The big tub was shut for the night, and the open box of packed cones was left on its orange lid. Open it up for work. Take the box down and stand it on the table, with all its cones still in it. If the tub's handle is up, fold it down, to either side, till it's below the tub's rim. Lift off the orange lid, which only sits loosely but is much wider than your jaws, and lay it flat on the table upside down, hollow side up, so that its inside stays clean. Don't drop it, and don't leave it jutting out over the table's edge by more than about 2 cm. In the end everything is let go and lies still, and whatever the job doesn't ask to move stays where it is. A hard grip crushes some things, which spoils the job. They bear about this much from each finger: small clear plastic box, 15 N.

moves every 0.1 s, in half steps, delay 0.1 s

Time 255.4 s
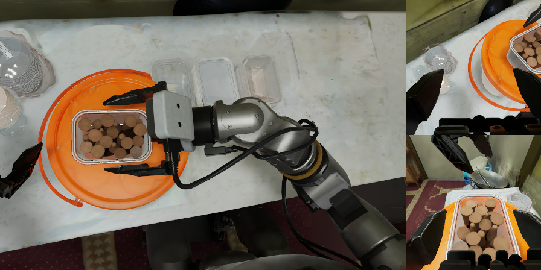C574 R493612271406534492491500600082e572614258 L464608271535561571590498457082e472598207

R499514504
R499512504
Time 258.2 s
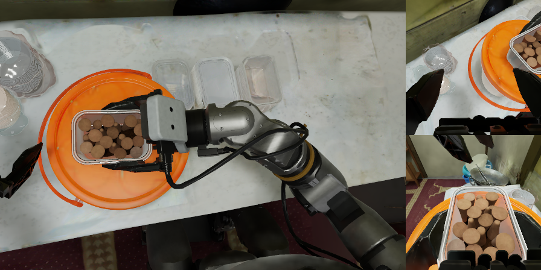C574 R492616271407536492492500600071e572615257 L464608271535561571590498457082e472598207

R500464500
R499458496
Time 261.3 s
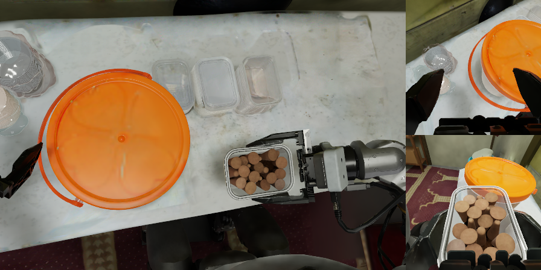C574 R544615260408537490485488598071e622616242 L464608271535561571590498457082e472598207

R504506499
R503506503
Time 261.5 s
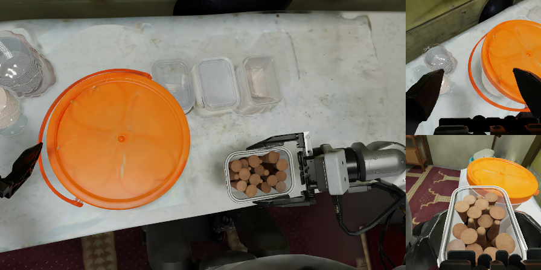C574 R544615259408537490484488598071e622616242 L464608271535561571590498457082e472598207

R505508503
R505508503
R503506503
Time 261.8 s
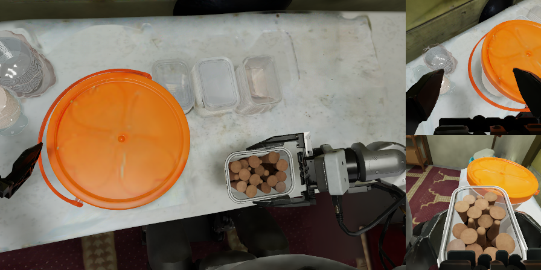C574 R544616259408537490485489598071e622616241 L464608271535561571590498457082e472598207

R502502502
hold
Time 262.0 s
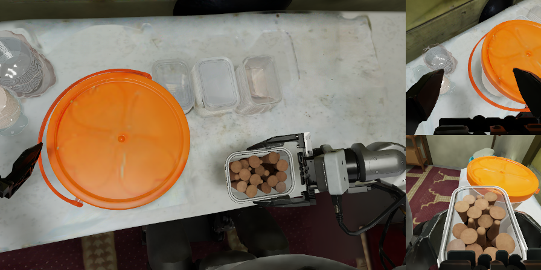C574 R544616259408537490485489598071e622616241 L464608271535561571590498457082e472598207

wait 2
R500506508498504502500e499506496
R496518528496514507500e494518488
R490540553493528511500e489534475
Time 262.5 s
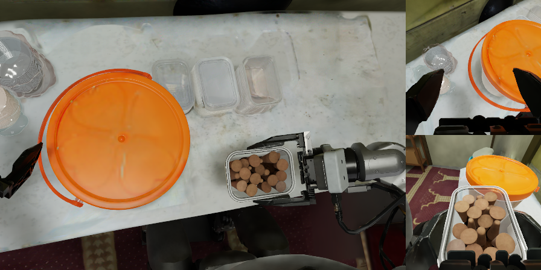C574 R544617261407536492488491599071e622617240 L464608271535561571590498457082e472598207

R488570571493542513500e482548463
R490600572492550510500e477554450
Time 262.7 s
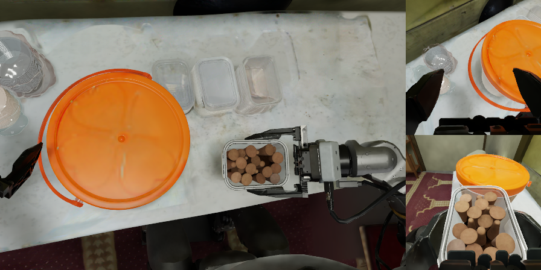C574 R543622267405532503501495600071e620621237 L464608271535561571590498457082e472598207

R493626558493554505500e471556436
R493640531496550499500e467552429
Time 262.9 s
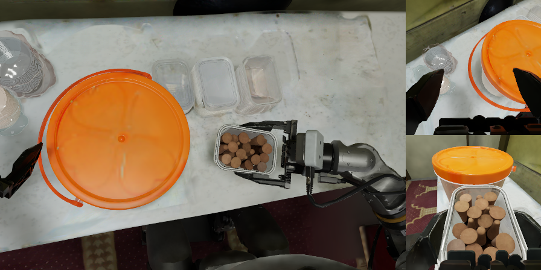C574 R543633273406530518519500598071e618626231 L464608271535561571590498457082e472598207

R488642499497542493500e464546424
R482628469500532492500e463536428
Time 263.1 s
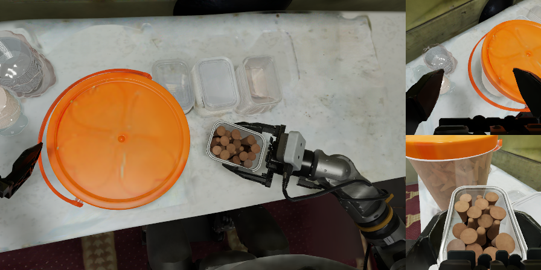C574 R543647274411532532535503594071e615630224 L464608271535561571590498457082e472598207

R474602451502522492500e466526435
R471572446505512495500e471516446
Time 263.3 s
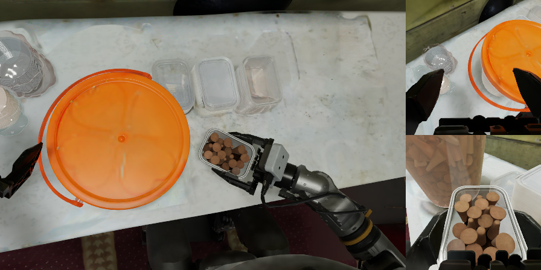C574 R542658271416536540544503590071e612633218 L464608271535561571590498457082e472598207

R473538455e479510467
R479510473e489504483
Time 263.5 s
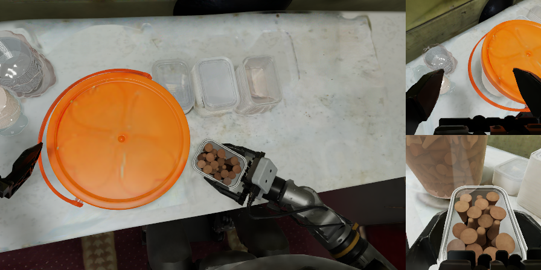C574 R541663268418537543547501588071e610634215 L464608271535561571590498457082e472598207

R483496484503496503500
R485492486
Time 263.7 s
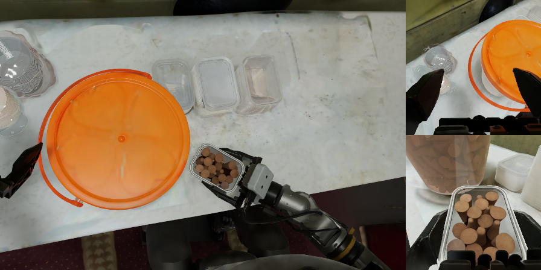C574 R541664267418537543547500588071e609634214 L464608271535561571590498457082e472598207

R485492486
R485490486501494504500
